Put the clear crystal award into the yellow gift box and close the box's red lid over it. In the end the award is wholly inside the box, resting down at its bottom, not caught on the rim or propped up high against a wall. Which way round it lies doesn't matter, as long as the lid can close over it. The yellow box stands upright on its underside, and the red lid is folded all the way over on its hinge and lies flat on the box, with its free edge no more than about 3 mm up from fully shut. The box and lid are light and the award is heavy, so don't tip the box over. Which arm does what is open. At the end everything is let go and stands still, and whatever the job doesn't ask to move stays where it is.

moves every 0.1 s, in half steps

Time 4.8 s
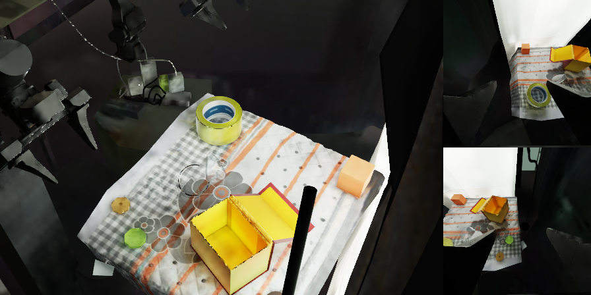C549 R440670386562565456443499418087 L509669491562565456442500418087

R528506507491478516500
R555512517482458531500
R569516524478446537500
R567518526480446535500
R567522528480444533500
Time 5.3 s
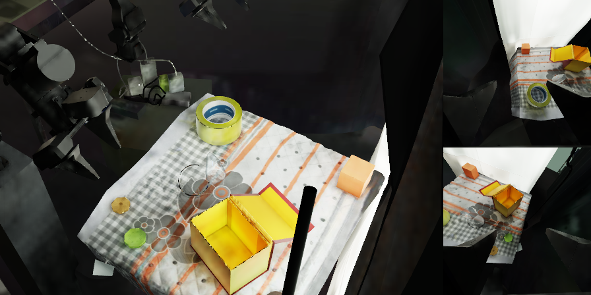C549 R454674391558575470481476405086 L509669491562565456442500418087

R567526530478444531500
R564530533478442529500
R562532535480442529500
R562534541481440527500
R560536543481440525500
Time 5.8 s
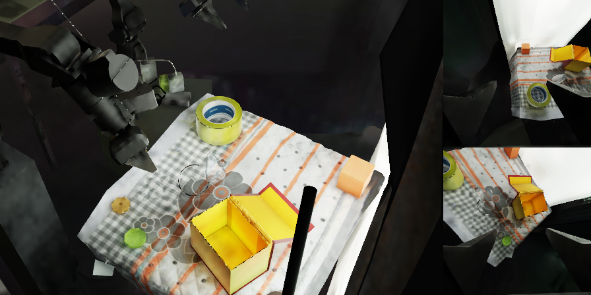C549 R470682400550585485538463415086 L509669491562565456442500418087

R556542547483438525500
R554546549485438525500
R549548551485436521500
R547550553485436519500
R543550556487436517500
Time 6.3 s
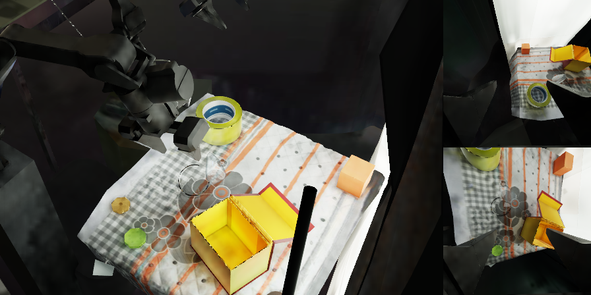C549 R482695413537593499583467454086 L509669491562565456442500418087

R541554560487436519500
R535558564489434517500
R529562564489434515500
R516536539495460510500
R505512512498488504500
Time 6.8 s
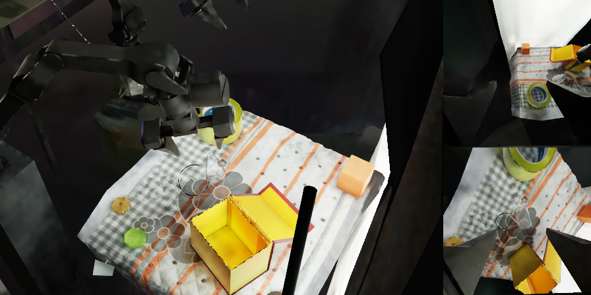C549 R489707426523597508597477500086 L509669491562565456442500418087

R500498496
hold
hold
hold
R508516500500498500500
R516536501500494502500
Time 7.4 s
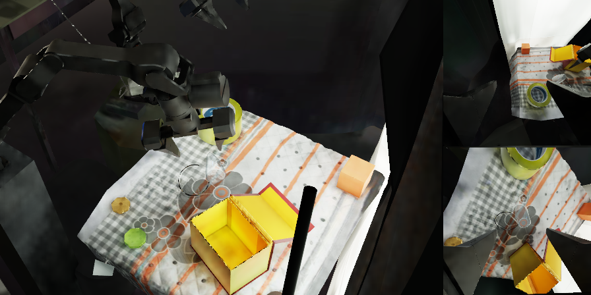C549 R490709425523597507597477499086 L509669491562565456442500418087

R520550501502492504500
R518550501502492504500
R512540501500496504500
R506536500500498506500
R502530500502500508500
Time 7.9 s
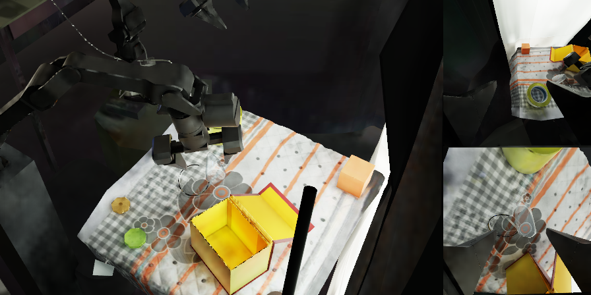C549 R493719425519598509598481503086 L509669491562565456442500418087

R500530502502500508500
R498520500
R500512500
R500506498
R502504500
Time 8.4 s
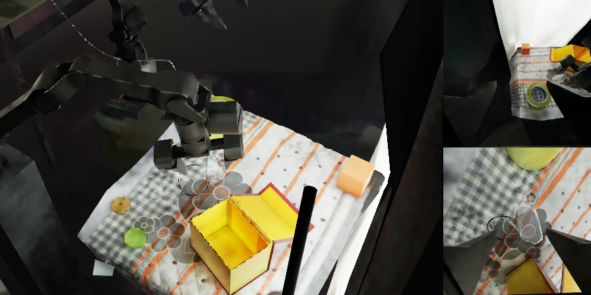C549 R492723425516598510599484503086 L509669491562565456442500418087

hold
hold
R500498500500500498460
R500500500500500500460
R500502500500500500460
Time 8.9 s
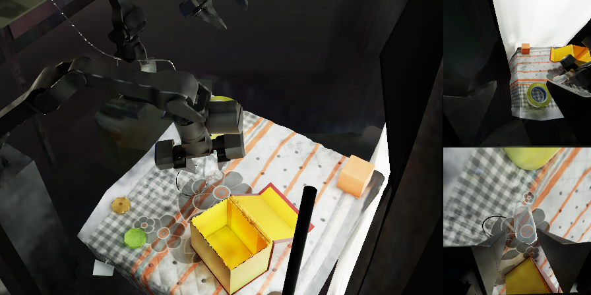C549 R493723425517598509598482503043 L509669491562565456442500418087

R500500500500500500460
R498502500500500502465
R498502500500500500467
R500502500500500500467
R498504500500500502467
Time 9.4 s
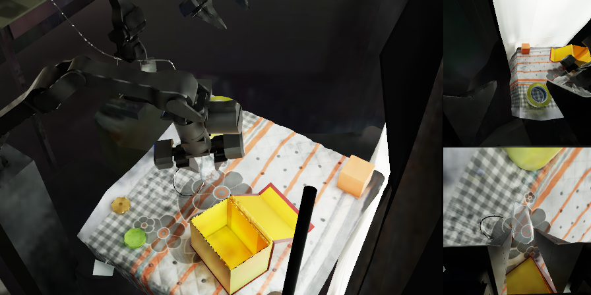C549 R493723425517598510598483503033 L509669491562565456442500418087

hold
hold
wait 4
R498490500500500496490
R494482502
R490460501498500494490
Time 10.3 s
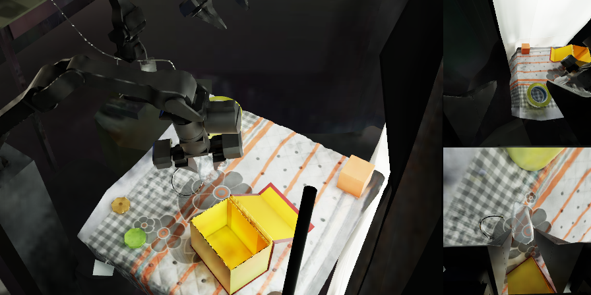C549 R491722425516598509599483503033 L509669491562565456442500418087

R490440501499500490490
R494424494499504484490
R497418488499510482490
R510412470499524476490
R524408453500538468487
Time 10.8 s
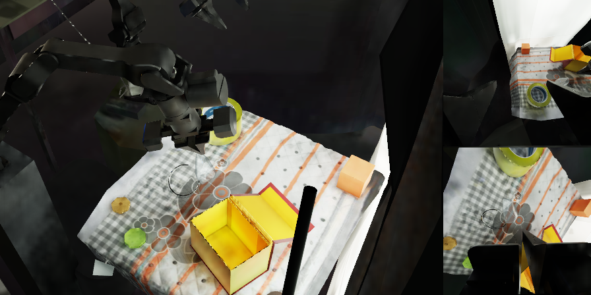C549 R492703422532595505595468493000 L509669491562565456442500418087

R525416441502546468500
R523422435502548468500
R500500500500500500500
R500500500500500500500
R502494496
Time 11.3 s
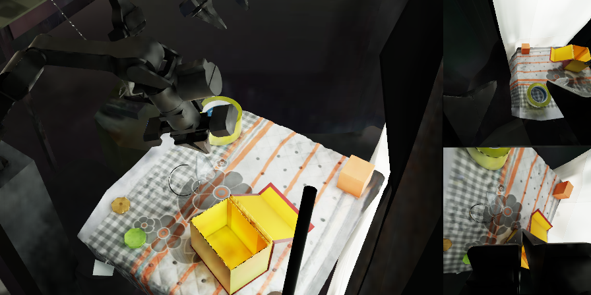C549 R495695415543590498588458477000 L509669491562565456442500418087

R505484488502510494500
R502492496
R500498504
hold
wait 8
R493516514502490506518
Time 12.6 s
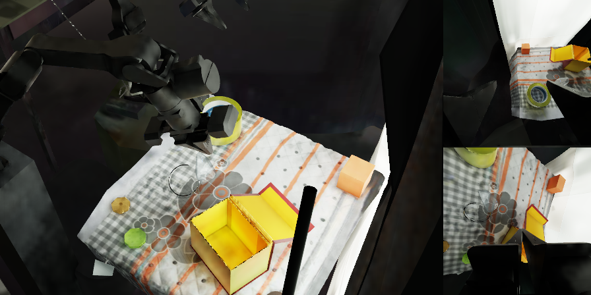C549 R496694413544590497586456474001 L509669491562565456442500418087

R489534527503482512518
R484542533505478516534
R484542533507476518515
R482542533507476518528
R480540535507476516516
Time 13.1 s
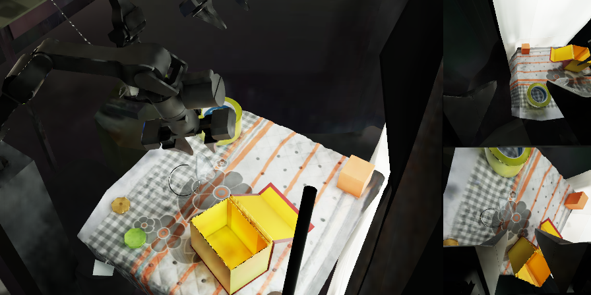C549 R491703421531594510595470490053 L509669491562565456442500418087

R478540535507478516530
R476536535509476515517
R485522519506486508510
R494510506502496504500
hold
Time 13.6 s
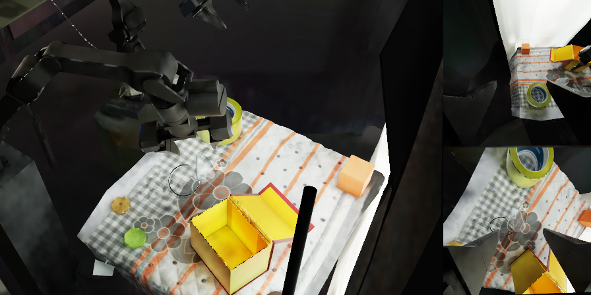C549 R488708427523596518597477501075 L509669491562565456442500418087

hold
hold
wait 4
R502520502500498504500
R504540502502498508500
R502548502501500512500
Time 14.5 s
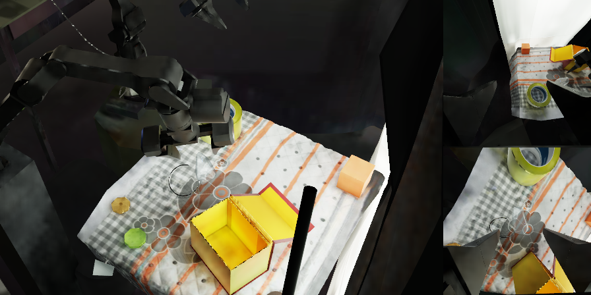C549 R488713427519597518598481500075 L509669491562565456442500418087

R502544502501500510500
R502536502502498508500
R500532500501500510500
R502526502501500510500
R500524500502500508500
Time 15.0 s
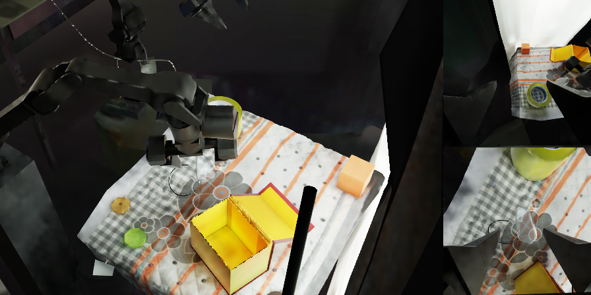C549 R488722427510598519599489501075 L509669491562565456442500418087

R500520500
R500514500
R500506500
R500502500
hold
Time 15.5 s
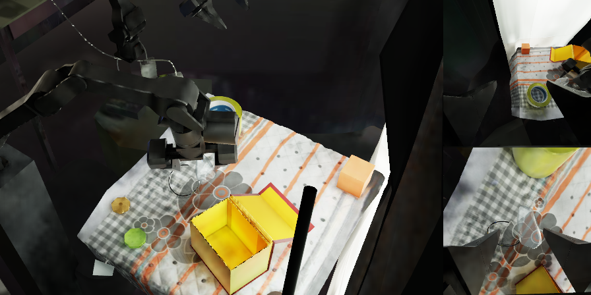C549 R488724427509598520600491501075 L509669491562565456442500418087

hold
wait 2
R502500502500500500495
R502500504500500500495
R504498504500500500460
R500500502500500500460
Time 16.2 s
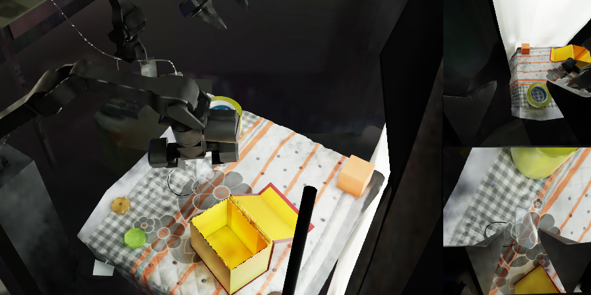C549 R488724428510598520599490501047 L509669491562565456442500418087

R498502500500500500460
R500504500500500502463
R500504500500500502466
R500502500500500500466
R498502500500500500466
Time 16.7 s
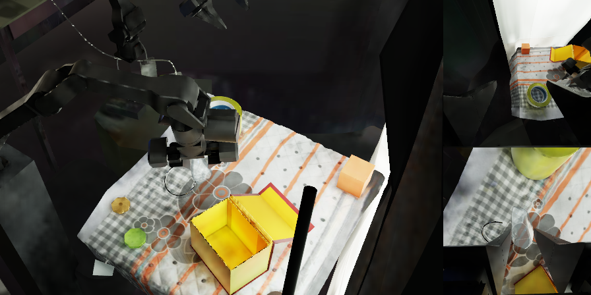C549 R488724428509598520600490501035 L509669491562565456442500418087

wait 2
R500504502
hold
R500498500
R500492498498500498490
R500488498
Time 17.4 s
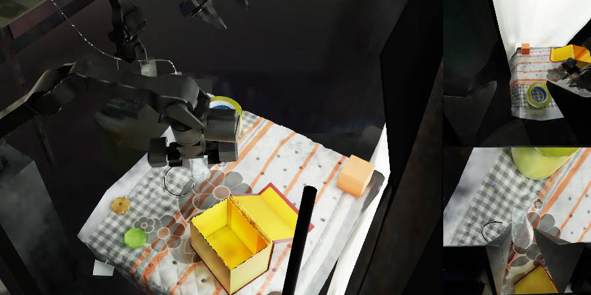C549 R488723428509598519600490501035 L509669491562565456442500418087

R500484500500500496490
R502482500
R500482500500500496490
R500480500498500494490
R500482500
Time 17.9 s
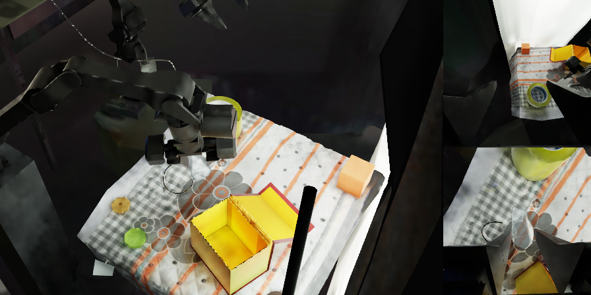C549 R488720427512598519599488500035 L509669491562565456442500418087

R502488500
R502492498
R502496500
R502496500
R502496500
hold
R502496500
R500496500
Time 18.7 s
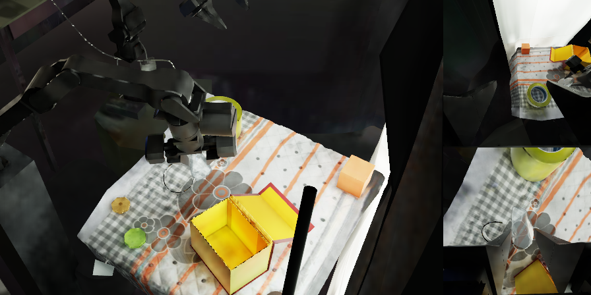C549 R488720427512598519599488501035 L509669491562565456442500418087

R500496502
R502496502
R502494502
R502494500
R502496500
R502496500
R502496500
R502494500
R502496500
hold
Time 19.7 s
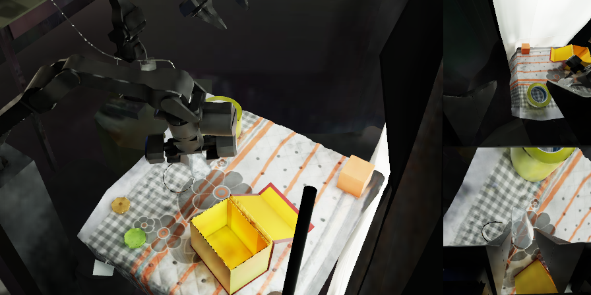C549 R488719427512597519599487501035 L509669491562565456442500418087

hold
R502496500
R502496500
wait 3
R500484498500500496490
R500474496498502494490
R498460498498502492490
R496448498499500490490
R503438488497510484490
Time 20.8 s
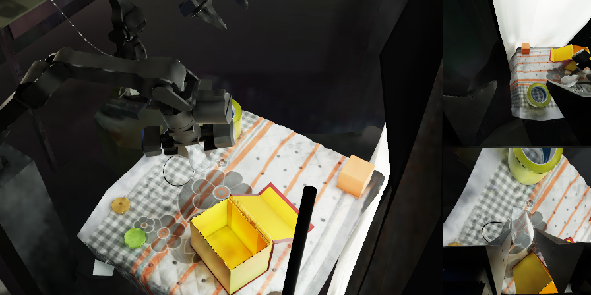C549 R488711427519597517598481500035 L509669491562565456442500418087

R511432479497518480490
R520430463497530476490
R524432455497536474490
R524434453499538472490
R523434451499538474490
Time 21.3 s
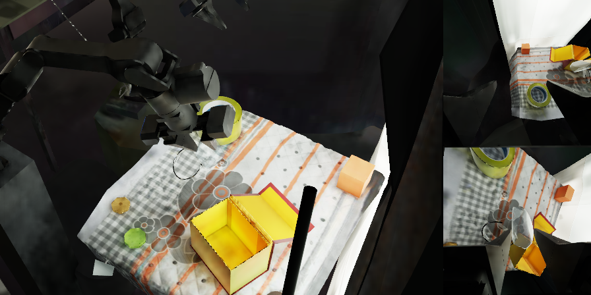C549 R494695417542591506588461474035 L509669491562565456442500418087

R521446449501540476490
R519452447503542478490
R517468443507542480490
R519476445509542482490
R519484441509544484490
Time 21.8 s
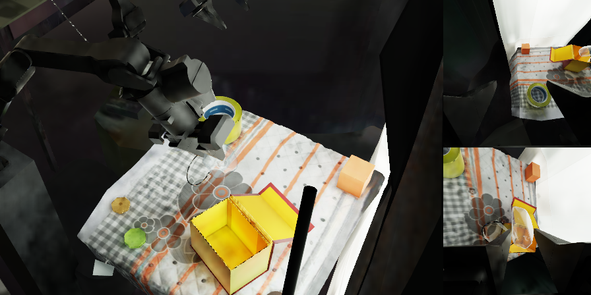C549 R498686403555583491566450444035 L509669491562565456442500418087

R517492441509544484490
R515494441511542485490
R515496441511542483490
R511492439511542483490
R511494441511542483490
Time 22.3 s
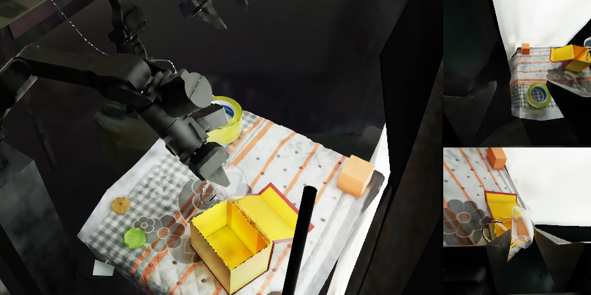C549 R502686388559577475533449421035 L509669491562565456442500418087

R507492440513542481490
R507490440511540479490
R505492440511540477490
R503490440511540477490
R502494464507522486490
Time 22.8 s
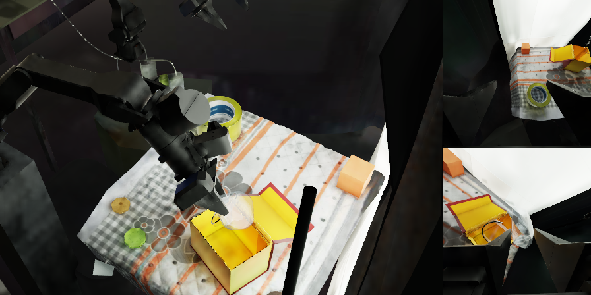C549 R503685374560569461495454412035 L509669491562565456442500418087

R501494488502508494490
R500496500
R502496504
hold
R502496500
hold
R500494498
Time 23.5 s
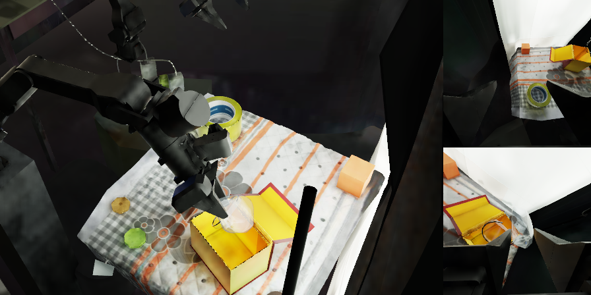C549 R504685373560569460494454412035 L509669491562565456442500418087

hold
hold
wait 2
R504518502502496504490
R508542506505494510490
R508558504505494510490
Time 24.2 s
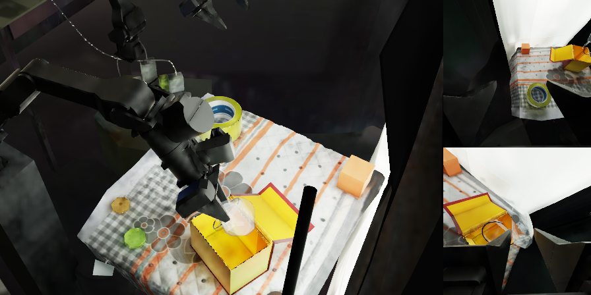C549 R504689374559572463497456410035 L509669491562565456442500418087

R508564504505496510490
R506566500505498512490
R504568502505498512490
R504566500505500512490
R502566500505500514490
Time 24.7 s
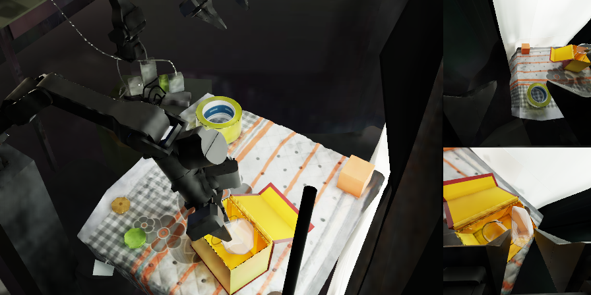C549 R505706374551579467503460408035 L509669491562565456442500418087

R504552502505500512490
R502546502503500510490
R502532500502500506490
R502526500502500504490
R500524500502500504490
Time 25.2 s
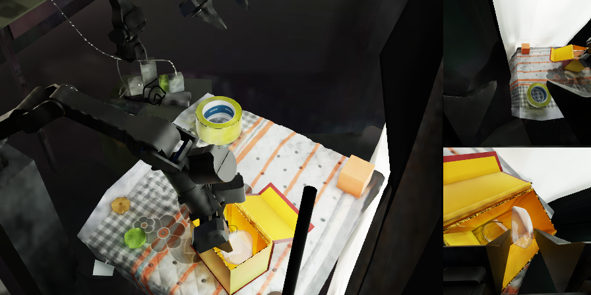C549 R505715375546584470506463407035 L509669491562565456442500418087

R500522500502500504490
R500512500
hold
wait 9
R500506500
R500508500
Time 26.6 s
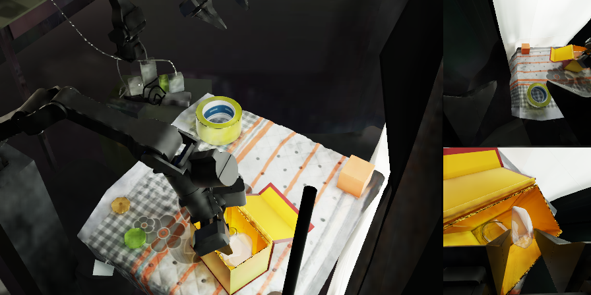C549 R505717375545584470506464407035 L509669491562565456442500418087

R500506500
R500506498
R500506500500500502514
R498506500500500502511
R500504500500500500511
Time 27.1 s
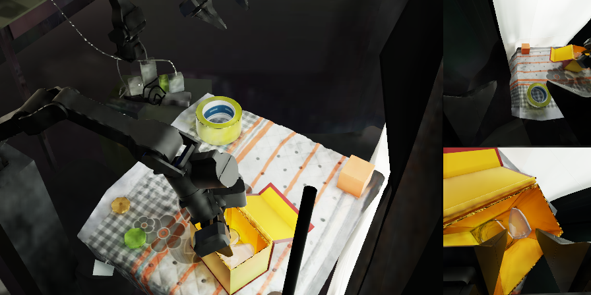C549 R505718375545584470506464407046 L509669491562565456442500418087

hold
hold
hold
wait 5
R496470500498500496500
R494440500496500492500
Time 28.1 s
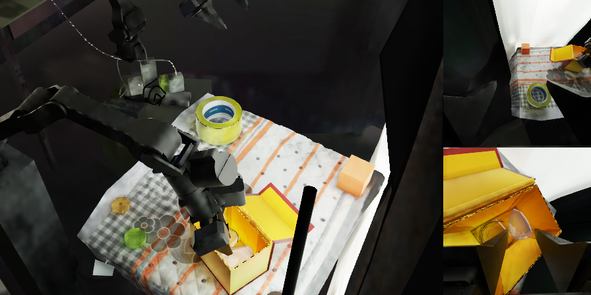C549 R505715375546583469505463407045 L509669491562565456442500418087

R488418501497502488500 L518510453496506496486
R482412501497504486500 L537522406494512492486
R454420508503512484500 L538532382493516490484
R425428510509518482500 L530534381493516488491
R405438513515522481500 L518536383491514489481
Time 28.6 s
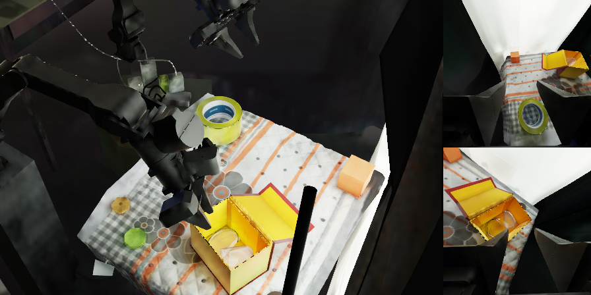C549 R494694376554577466492464407045 L516676467561558446433501425052

R397444511515524479500 L510542380491514489493
R391448512517528477500 L498546382490514491479
R387450510519532475500 L488550383490514491493
R385458516521532473500 L478552389490514491480
R383466520522532471500 L470554390490514491494
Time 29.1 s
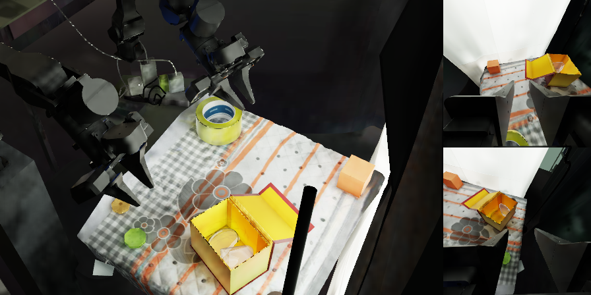C549 R466681379560570461461484409045 L514689438558549434425501434018

R380482526522532469500 L467558398490514493484
R380492530522532469500 L467564406490514493500
R429498518513518483500 L476570423492510496494
R478500507504506494500 L487576435494506498505
L501578452496504498496
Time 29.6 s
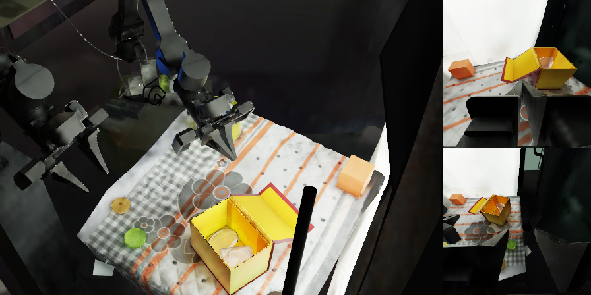C549 R448678384564565458444501417045 L508707418553542426419500442001

L510576464
L507546482
L502514494
hold
hold
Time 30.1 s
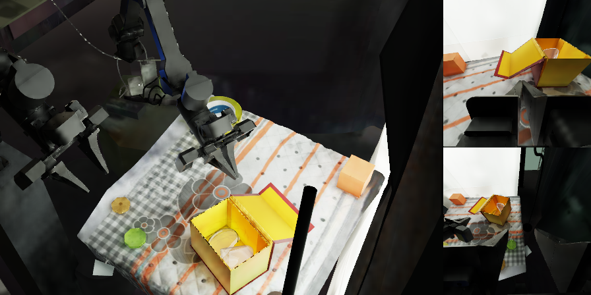C549 R448678384564564458444501417045 L509715415553541426419500442001

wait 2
L509526486498500500500
L519552473496502498500
L524564465
L526558463498504498500
L528536459
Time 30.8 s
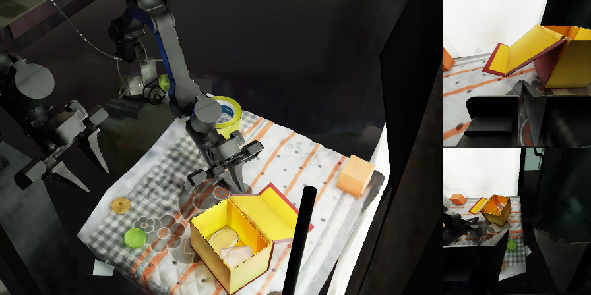C549 R448678384564564458444501417045 L514727408552539424418499443001

L530518458
L528488471
L521468487
L516452501
L516442507
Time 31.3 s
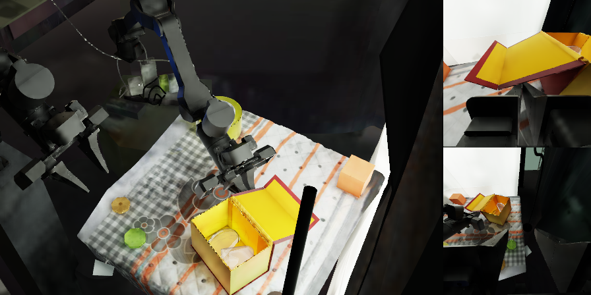C549 R448678384564564458444501417045 L520722403552539424418499443001

L515430511
L515418511
L502414500
L487416489
L467424476
